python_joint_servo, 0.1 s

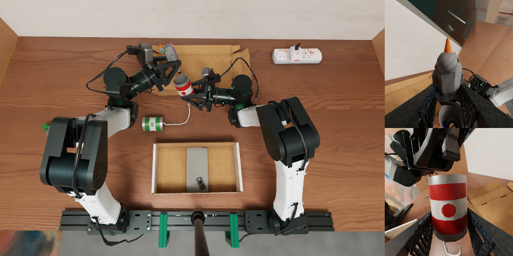R joints 18 132 64 69 -67 18, 418 42 137, 10 99 0, 95 -10 -30, 52. L joints -6 111 54 68 51 -33, 466 76 244, 55 -83 10, -78 -46 42, 36. Camera 65 30 790, 32 -1 -95, 0 -100 1
right.servo_j([0.307, 2.307, 1.113, 1.201, -1.167, 0.322])
right.gripper.move(0.052)
left.servo_j([-0.104, 1.945, 0.946, 1.180, 0.895, -0.584])
left.gripper.move(0.036)

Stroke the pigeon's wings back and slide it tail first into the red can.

right.servo_j([0.306, 2.298, 1.127, 1.207, -1.169, 0.323])
right.gripper.move(0.040)
left.servo_j([-0.106, 1.927, 0.932, 1.186, 0.905, -0.585])
left.gripper.move(0.020)
